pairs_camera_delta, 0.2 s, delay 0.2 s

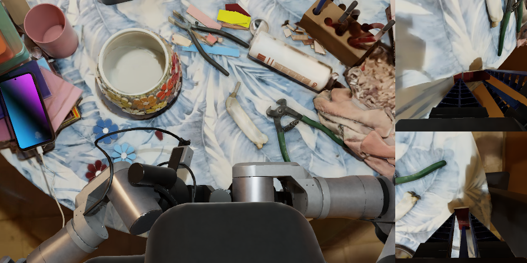R 104 151 1056, 12 14 98, -2 99 -14, 33. L 35 155 1080, 55 11 83, 83 -11 -54, 0. Camera 1107, 0 -16 -99

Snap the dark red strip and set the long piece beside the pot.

R: position x=+4 y=-2 z=-7 rotation rx=+0.3 ry=-0.3 rz=+0.0 grip=-33 | L: position x=-2 y=+1 z=+1 rotation rx=-0.2 ry=-0.7 rz=+0.1
